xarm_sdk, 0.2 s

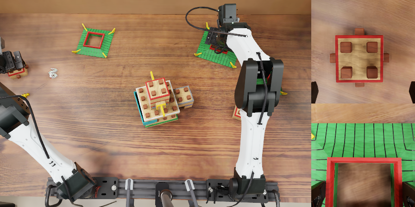R 589 -247 30, 47 -16 -86, -35 -94 -1, 76. L 432 589 73, 35 11 -93, 34 -94 2, 94. Camera -7 14 837, 36 2 -93, 2 -100 -1
right.set_servo_cartesian([588.5, -246.6, 30.3, -179.3, -30.1, -20.6])
right.set_gripper_position(680)
left.set_servo_cartesian([431.7, 588.5, 72.6, 179.1, -21.3, 20.2])
left.set_gripper_position(844)

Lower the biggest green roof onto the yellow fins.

right.set_servo_cartesian([582.1, -234.9, 71.6, -179.4, -29.8, -19.6])
right.set_gripper_position(315)
left.set_servo_cartesian([431.8, 588.4, 72.4, 179.0, -21.3, 20.2])
left.set_gripper_position(850)
